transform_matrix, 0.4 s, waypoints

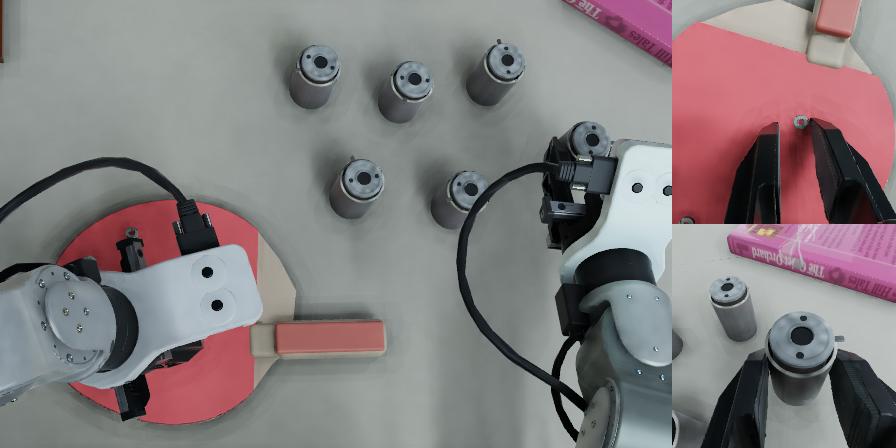R 363 -302 63, 90 -9 -42, -11 -99 -1, 32. L 253 -28 24, 12 -49 -87, -97 -23 0, 16. Camera 147 -3 733, 24 -17 -96, -6 -98 16
right matrix: 0.415 -0.107 0.904 0.363 -0.057 -0.994 -0.092 -0.302 0.908 -0.013 -0.418 0.063; gripper: 0.032
left matrix: 0.200 -0.973 0.119 0.253 -0.842 -0.233 -0.487 -0.028 0.502 -0.003 -0.865 0.024; gripper: 0.016

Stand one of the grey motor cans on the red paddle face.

right matrix: 0.416 -0.019 0.909 0.357 -0.017 -1.000 -0.013 -0.284 0.909 -0.010 -0.416 0.100; gripper: 0.028
left matrix: 0.208 -0.971 0.120 0.253 -0.840 -0.240 -0.487 -0.028 0.502 0.000 -0.865 0.021; gripper: 0.002
